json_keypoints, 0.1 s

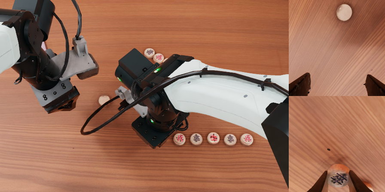R 234 -2 29, 0 6 -100, 71 -70 -4, 23. L 294 191 101, 7 -15 -99, -85 -52 2, 57. Camera -7 20 707, 44 1 -90, 1 -100 0
{"right": {"points": [233.9, -9.1, 149.1, 218.9, 12.7, 30.1, 249.3, -17.4, 28.5]}, "left": {"points": [285.0, 209.1, 219.7, 261.0, 170.7, 102.0, 326.8, 211.2, 100.8]}}

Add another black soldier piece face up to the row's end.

{"right": {"points": [233.8, -11.0, 139.3, 226.9, -4.3, 19.3, 240.9, -18.6, 19.4]}, "left": {"points": [303.6, 210.9, 203.4, 272.0, 187.4, 83.5, 333.3, 236.2, 83.4]}}
